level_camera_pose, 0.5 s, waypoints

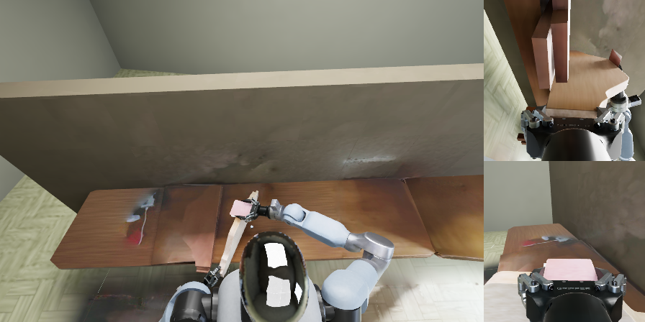R -47 1133 568, -89 35 29, 32 2 95, 91. L -129 1303 322, 70 -2 71, -4 -100 1, 87. Camera 1346, -2 79 62, 100 2 0
R488783392411535529532502595091 L468826330570498571496400501087

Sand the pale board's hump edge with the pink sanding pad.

R481784377409536520522503597050 L468826330570498571496400501046
